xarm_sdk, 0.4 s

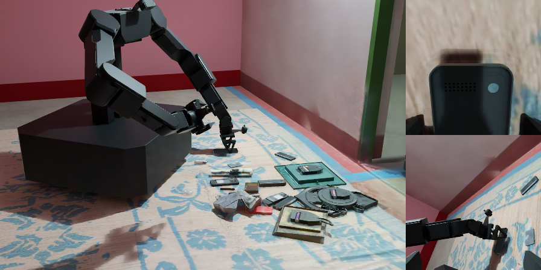R 408 -137 375, 30 95 -8, 51 -23 -83, 73. L 332 410 19, 13 6 -99, 44 -90 0, 71. Camera 952 -1662 883, -33 88 -34, 94 35 0
right.set_servo_cartesian([408.5, -137.4, 375.0, -95.3, -33.5, -14.7])
right.set_gripper_position(620)
left.set_servo_cartesian([331.5, 410.3, 18.8, 179.9, -8.2, 26.0])
left.set_gripper_position(605)

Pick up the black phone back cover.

right.set_servo_cartesian([408.7, -137.6, 375.0, -95.4, -33.4, -14.8])
right.set_gripper_position(629)
left.set_servo_cartesian([327.9, 410.3, 14.0, 180.3, -8.2, 25.8])
left.set_gripper_position(609)
